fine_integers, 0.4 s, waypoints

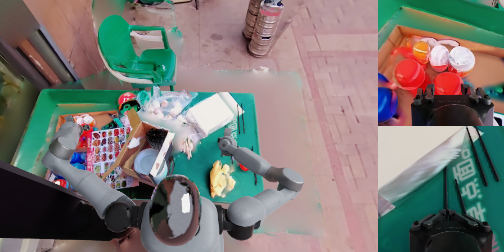R 539 -235 10, 48 -7 -87, -14 -99 0, 5. L 565 696 58, 46 21 -86, 42 -91 0, 54. Camera -83 -46 1417, 45 3 -89, 4 -100 -1
53934,-23546,1033,29968,-2177,7803,535,56492,69580,5819,-28623,-6321,-7707,5364

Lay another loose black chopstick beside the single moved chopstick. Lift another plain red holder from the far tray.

51780,-26561,7079,30349,-470,7903,0,56351,69067,16533,-28652,-6064,-7790,1239
